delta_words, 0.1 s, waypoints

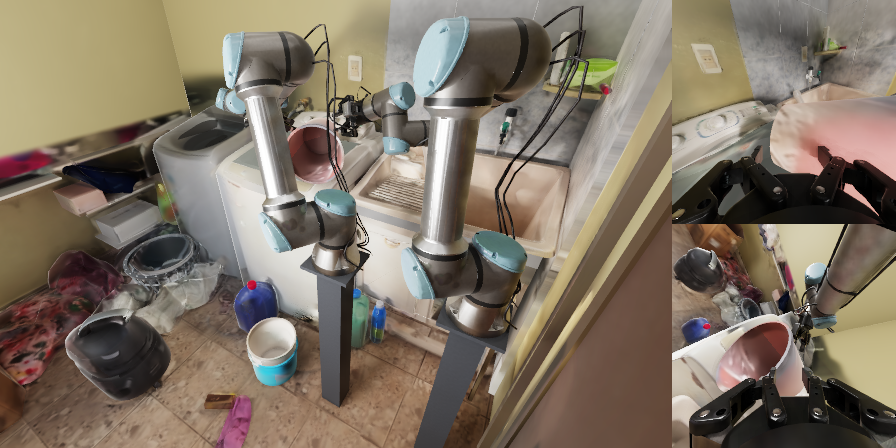R 1 332 1140, -62 43 66, -11 -87 47, 46. L -170 411 1348, 84 45 30, 30 8 -95, 87. Camera 1442, 0 56 83, 100 0 0

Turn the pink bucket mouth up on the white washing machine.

R left 17 down 3 near 16 tipaway 8 cw 5 tipleft 6 close 1 L right 0 ccw 1 open 1
